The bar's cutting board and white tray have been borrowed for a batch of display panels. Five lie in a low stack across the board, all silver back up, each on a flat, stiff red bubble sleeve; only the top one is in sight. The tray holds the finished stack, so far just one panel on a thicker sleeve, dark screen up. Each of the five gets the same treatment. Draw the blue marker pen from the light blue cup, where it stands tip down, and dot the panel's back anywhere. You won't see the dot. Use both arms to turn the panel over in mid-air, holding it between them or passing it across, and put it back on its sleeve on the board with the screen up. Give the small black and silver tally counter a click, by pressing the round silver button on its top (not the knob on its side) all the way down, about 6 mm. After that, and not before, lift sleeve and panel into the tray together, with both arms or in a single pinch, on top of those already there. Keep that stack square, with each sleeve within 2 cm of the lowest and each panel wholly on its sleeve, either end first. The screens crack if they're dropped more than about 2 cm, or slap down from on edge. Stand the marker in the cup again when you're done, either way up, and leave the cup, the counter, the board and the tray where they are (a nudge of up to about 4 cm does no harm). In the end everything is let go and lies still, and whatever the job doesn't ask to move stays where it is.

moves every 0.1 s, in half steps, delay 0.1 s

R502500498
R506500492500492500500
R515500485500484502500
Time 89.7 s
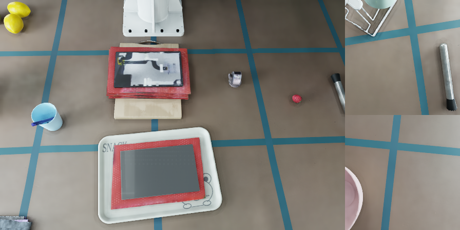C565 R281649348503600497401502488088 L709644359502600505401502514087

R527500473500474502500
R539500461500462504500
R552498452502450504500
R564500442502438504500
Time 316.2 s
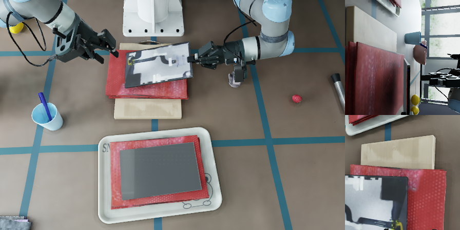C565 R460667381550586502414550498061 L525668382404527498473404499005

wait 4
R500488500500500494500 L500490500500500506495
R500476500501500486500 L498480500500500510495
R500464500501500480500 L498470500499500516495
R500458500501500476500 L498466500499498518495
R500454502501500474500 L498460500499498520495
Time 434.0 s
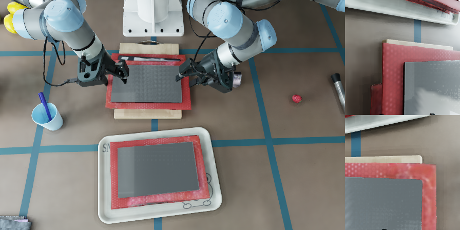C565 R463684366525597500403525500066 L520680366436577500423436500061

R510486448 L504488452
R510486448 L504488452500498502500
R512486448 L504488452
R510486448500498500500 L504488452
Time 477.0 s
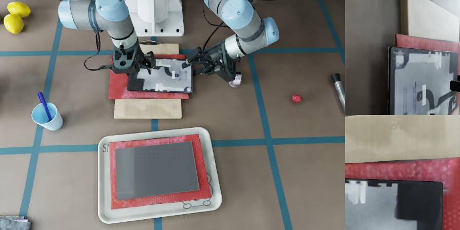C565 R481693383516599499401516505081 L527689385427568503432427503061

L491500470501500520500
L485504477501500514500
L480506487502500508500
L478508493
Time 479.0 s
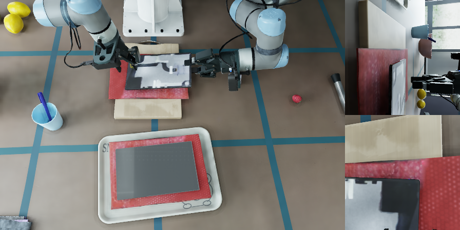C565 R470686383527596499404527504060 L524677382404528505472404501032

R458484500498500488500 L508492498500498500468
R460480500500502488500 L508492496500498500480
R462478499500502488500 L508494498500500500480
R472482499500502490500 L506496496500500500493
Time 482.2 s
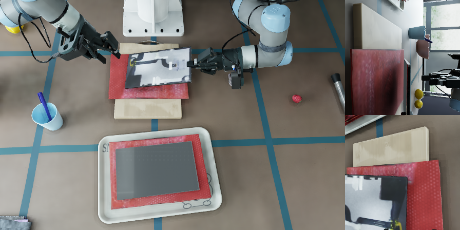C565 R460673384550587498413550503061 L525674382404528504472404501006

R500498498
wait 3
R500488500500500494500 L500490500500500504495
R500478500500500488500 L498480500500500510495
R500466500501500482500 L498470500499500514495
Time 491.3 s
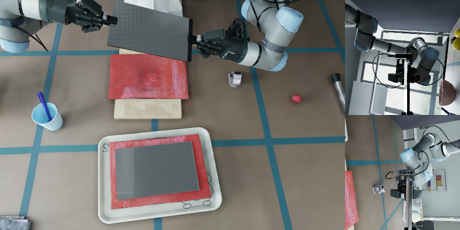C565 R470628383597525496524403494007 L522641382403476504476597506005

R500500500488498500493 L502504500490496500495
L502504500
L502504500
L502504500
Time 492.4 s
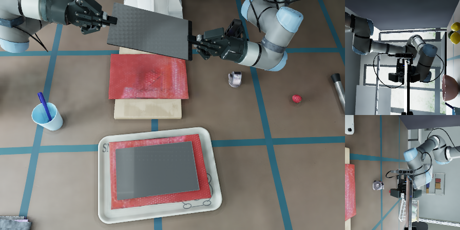C565 R470628383597524495524403499007 L522641382403475504475597501005

R502504504500498500533 L502506500
R502506502500498500533 L502504500
R492504502500500500523 L502504502
R484500501500500500507
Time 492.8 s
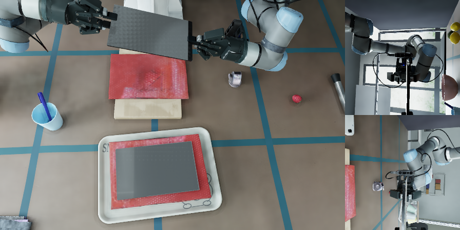C565 R470628383597524496524403499040 L522641381403476504476597501005

R476496501
R470494501
R466490503
R466490503
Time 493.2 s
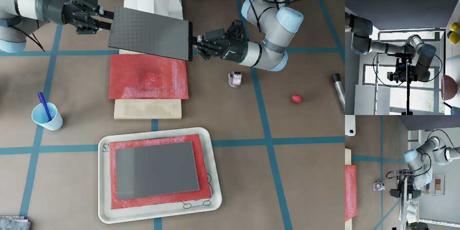C565 R467628383597524496524403499040 L522641382403476504476597501005

R464490503 L496510502500500494495
R464490503 L492520502499498486495
R474492501538510497500 L488530504499498480495
R482496501578520497500 L484538503499498474495
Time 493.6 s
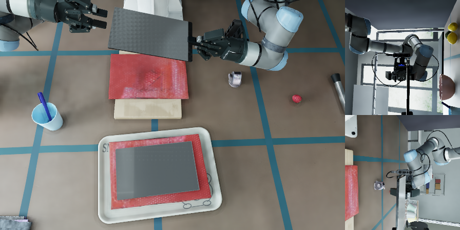C565 R463626383597524496524403498040 L522643382402479503479598501005

R490498502614528494500 L482542505499498472495
R496500502638534493500 L482542505499498472495
R498500502650538494500 L482544505499496472495
R500500500656538494500 L482544505501496472495
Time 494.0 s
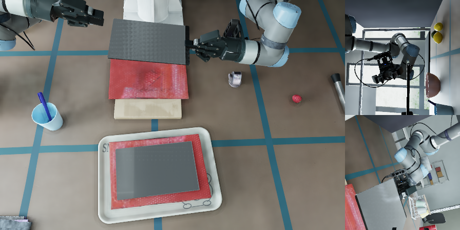C565 R461626384597524496519415450040 L520648382400491502491600500005

R500502500658540494500 L484544505501496472495
R500502500660540494500 L484544505501496472495
R500502500660540494500 L484544505499496472495
R500502500660540492500 L482544503499496470495
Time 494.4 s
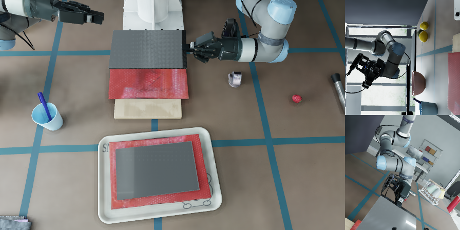C565 R461626384597524496505465407040 L518654383400503500503600501005

R502502500660540492500 L482544503499498470495
R502502500660540492500 L482544503499498470495
R502504502660540492500 L482544505499498472495
R502504502662540494500 L482544505499496472495
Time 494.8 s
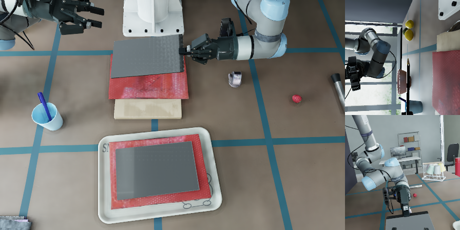C565 R461625383597524496489531406040 L516660383401516499516599501005

R502504502662540494500 L484544505499496472495
R502504502662540494500 L484544505499496472495
R502504502662540494500 L486540503501498476495
R502504502660540494500 L488536502501498482495
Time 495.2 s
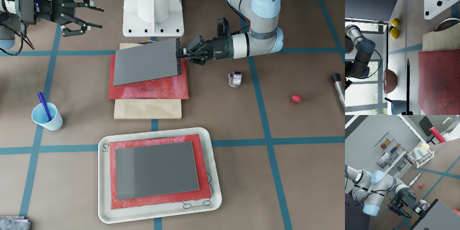C565 R461626383597524496477583449040 L514665384404527497527596501005

R498516502622532503526 L492532502500498490495
R496526500582522511526 L496532500500500494495
R492536500547512520526 L498530500
R490542498523506525526 L498530498
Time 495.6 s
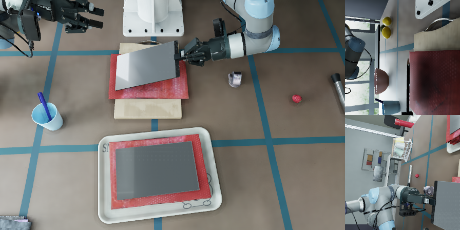C565 R461627383596528496472596496052 L514669385405532497532595501005

R488546498511502528514 L498528498
R488548498505500530500 L498528498
R488550498503498532500 L496522498500500500540
R488550496501498532500 L496518498500500500540
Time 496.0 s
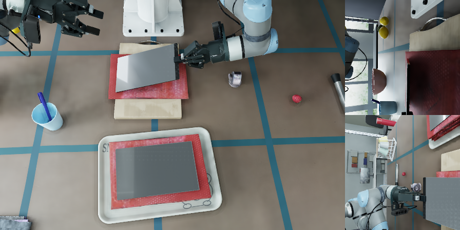C565 R460633383592539497461592501066 L514672385405532497532595501005

R488550496501496532500 L496514498500500500540
R488550496501496532500 L496512498500500500540
R488550498501496532500 L494510498500500504540
R488550498501498530500 L494510498500498510528
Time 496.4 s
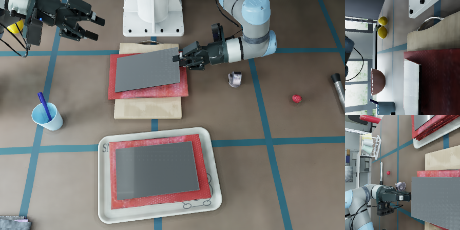C565 R458638382586551498449586501066 L513674385405532497532595501045

R486550497499498530500 L492518498500498496515
R486550497499498530500 L494528500501498480515
R486550497499498532500 L496538498501500462500
R488550498501496532500 L494544500502500448500
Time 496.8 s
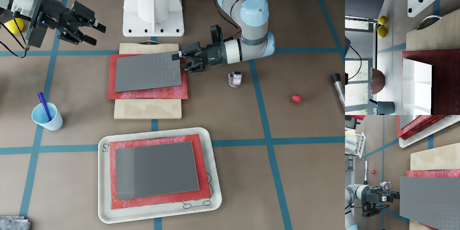C565 R457644382579561498439579500066 L513677384406535496535594501060

R488550498501496532500 L494546500502500440500
R488550498501496532500 L494546498502500434500
R488548498501496532500 L496546498503500432500
R488548498501498532500 L498546498503500430500
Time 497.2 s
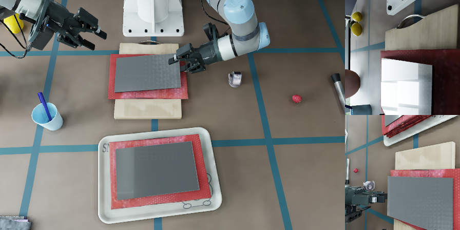C565 R455650381570572500428570499066 L512683385418557497557582502060

R488548498501498532500 L500534498502500448500
R490548500501496530500 L500524500501500464500
R490550500501496530500 L504514502501502480500
R492550500499496530500 L508508500500500490500
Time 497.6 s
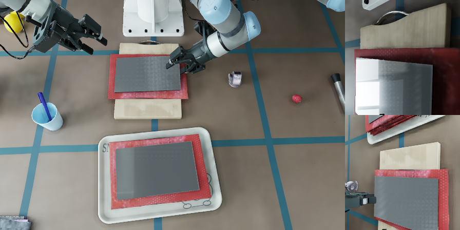C565 R453655380560580500420560499066 L512687384432573498573568503060

R492550500499496532500 L512504500
R494550502499496532500 L516502501
R496550502501496530500 L518502499
R500550502501498528500 L522502499
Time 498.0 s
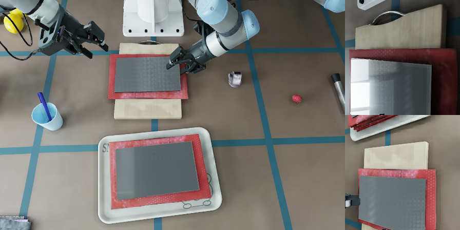C565 R452661380549587501413549498066 L513687385433574498574567502060

R502550502501498524500 L522500499
R506550502499498520500 L524500497
R508550502499498516500 L522492497
R510550502499498514500 L520484497
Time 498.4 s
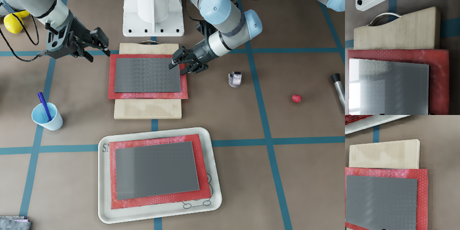C565 R452667380540591501409540497066 L515687385433574498574567503060

R510540502500498510500 L514482499
R510536504500498510500 L514478499500500490500
R510534504500498510500 L514478499501500482500
R510532504500498508500 L514478497501500476500
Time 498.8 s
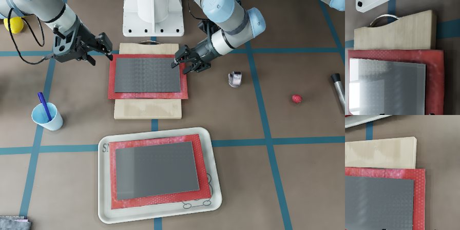C565 R453671380536593501407536497066 L518686385435576498576565503060

R510532504500498508500 L512478496501500474460
R510532504500498508500 L512478496501500472460
R510530502502500508500 L512482496501500472460
R510528502502500508500 L510482496501500474490
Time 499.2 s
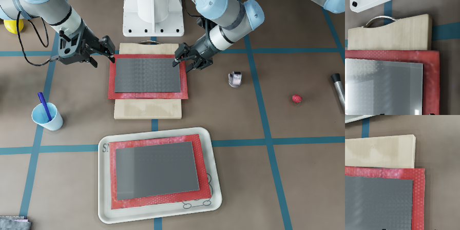C565 R454674380533594501406533497066 L519683385444582498582557503046

R510526502502500506500 L508484496501500476460
R508524504500498506500 L506484496499500480469
R508522504 L504484496499500482480
R508520504 L502486496499500482480
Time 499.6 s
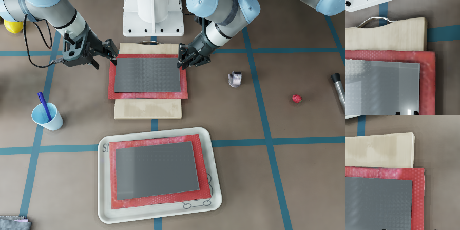C565 R455677380531595501405531497066 L520681385452588499587548503008

R506518504500498504500 L500486496501500484493
R506518504 L500488498501500486500
R506516504 L500490498500500488500
R506514504500500504500 L500494498500500492500
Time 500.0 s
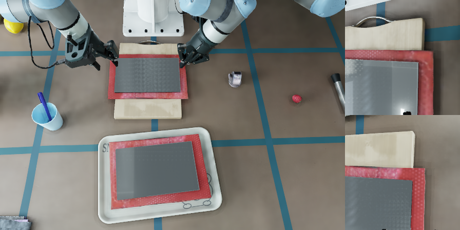C565 R456678380530595501405530496066 L520680385457590499590543503001

R506514504 L500496498
R504514504
R504514504
R504512504500500504500
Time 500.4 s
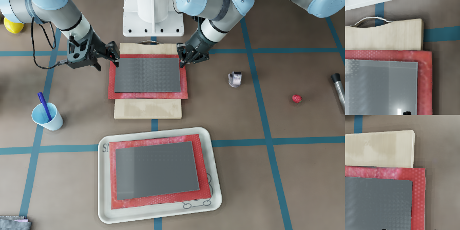C565 R456679380529596501404529496066 L520679385459591499591541503001

R504512504
R504512502
R506512502
R506514504502498504500
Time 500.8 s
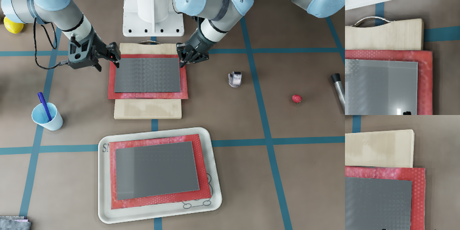C565 R456680380528596500404528497066 L520679385460591499591540503001

R506514504
R504514504
R504512504
R504508504
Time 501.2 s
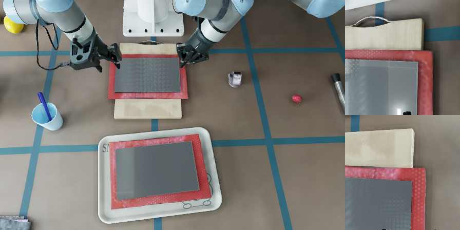C565 R457681380527596501404527497066 L520679385459591499591541503001

R502506504
R502506504
R502506504
R502504504
R502504504
hold
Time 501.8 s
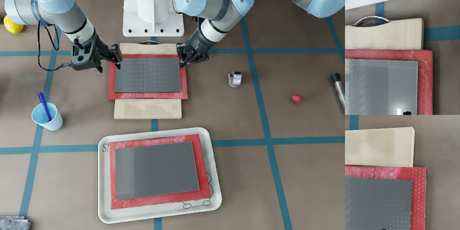C565 R457682380526596501404526496066 L520679385459591499591541503001

hold
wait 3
L504500498502496498500
L514502497504490496500
L530502491508478492500
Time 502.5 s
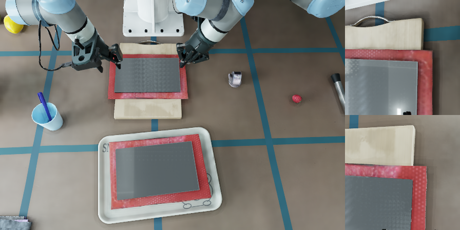C565 R457682381526596502404526496066 L520679385460591499591540504001

L551504486514464489500
L573506483519448485500
L593508479523432483500
L611506476527420479500
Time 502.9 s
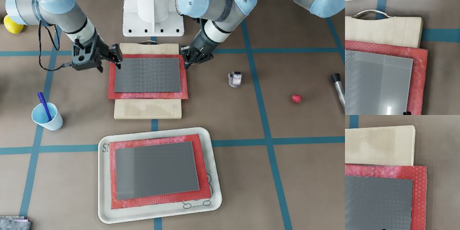C565 R457682381526596502404526496066 L527680383465593498591535521001

L625504475527408477500
L635502475529400475500
L643498477527392473500
L647496480525388473500
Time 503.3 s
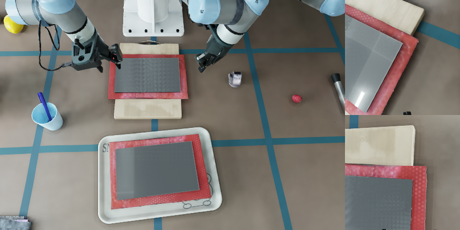C565 R457682381526596502404526496066 L542680380475597498579522558001

L647492484523386473500
L645488485521388473500
L639486489517392475500
L628484493515398477500
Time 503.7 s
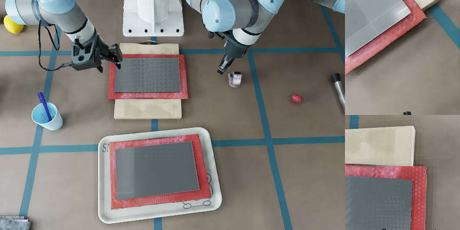C565 R457682380526596501404526496066 L559679378487599498545507589001

L614484496511408478500
L598486498509420480500
L580488499507434484500
L558490500504452488500
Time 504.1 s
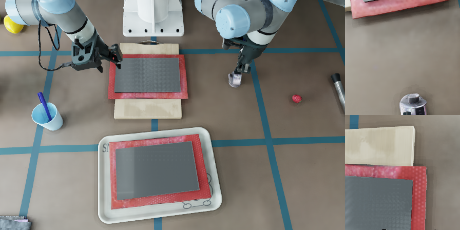C565 R457682380526596501404526496066 L573677378497600500510501600001

L538494499502468492500
L522496501500482496500
L510498500500490498500
L506498500
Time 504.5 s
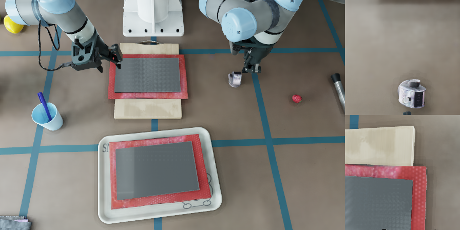C565 R457682380526596501404526496066 L577677378500600500497500600001

hold
hold
hold
hold
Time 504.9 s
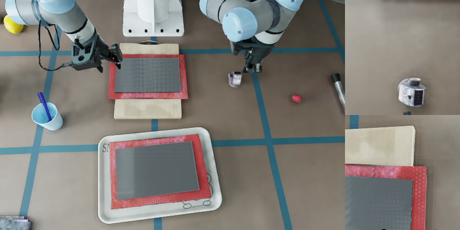C565 R457682380526596501404526496066 L577676378500600500495500600001

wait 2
L490508498
L482514495
L474522493
L468528495
L474534499
L480540503
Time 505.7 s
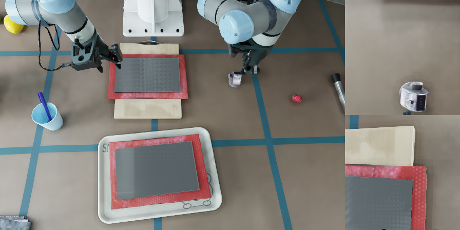C565 R457682380526596501404526496066 L575679377500600500495500600001

L486538505
L490534508
L494528508
L496522508
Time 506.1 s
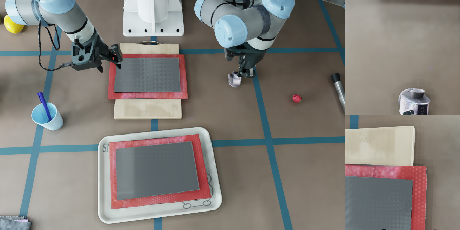C565 R457682380526596501404526496066 L574683377500600500495500600001

L498518506
L498514506
L498512504
L498508504
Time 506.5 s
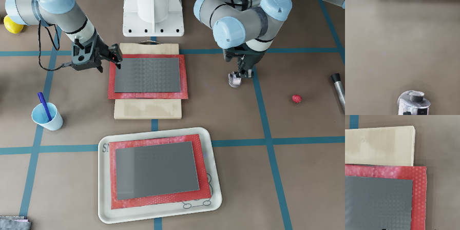C565 R457682380526596501404526496066 L574685378500600500495500600001

L498506504
L498506504
L498494500
L498484498
L498472498500502500540
L498462498500502500540
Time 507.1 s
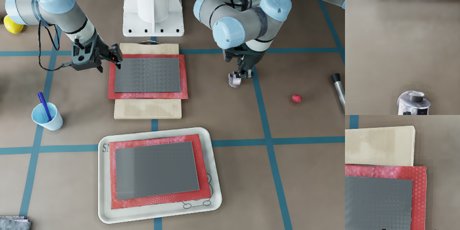C565 R457682380526596501404526496066 L574684378500600500495500600001

L496456498500502500540
L496454500500500500540
L496454502500500500540
L496452502500500500531
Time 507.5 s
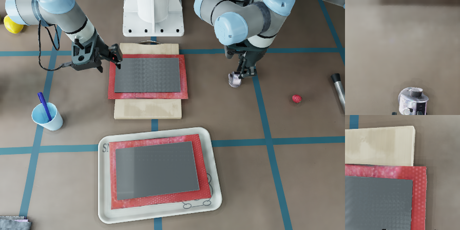C565 R457682380526596501404526496066 L574679377501600500496500600041

L496452502500500502520
L496452502500500502520
L496452502500500502507
L498454504
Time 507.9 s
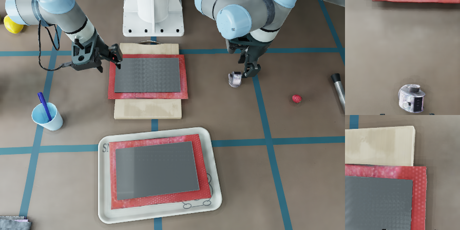C565 R457682380526596501404526496066 L574673378500600500495500600061

L498464502
L498476502
L496486502
L496492502
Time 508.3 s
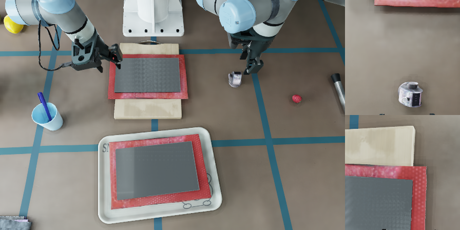C565 R457682380526596501404526496066 L574669378500600500495500600060

L496496500
L496498500
hold
hold
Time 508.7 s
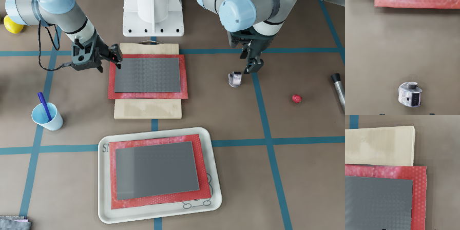C565 R457682380526596501404526496066 L573669378500600500496500600060

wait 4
L496504500500496502500
L490508500500490504500
L484512497500484506500
L476516497500476510500
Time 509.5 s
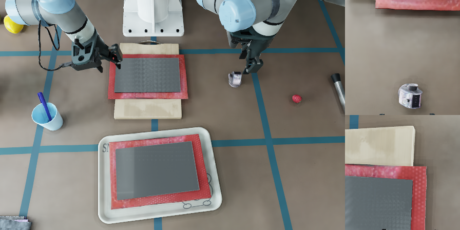C565 R457682380526596501404526496066 L573669377499600500493500600060

L468522499499470514500
L460526498499462516500
L452528498499456520500
L446530498501450522500
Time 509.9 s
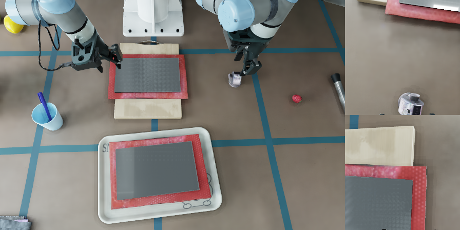C565 R457682380526596501404526496066 L568672377493600498480500598060

L440532500501444526500
L434532502505440528500
L430532503507438530500
L426530503511434532500
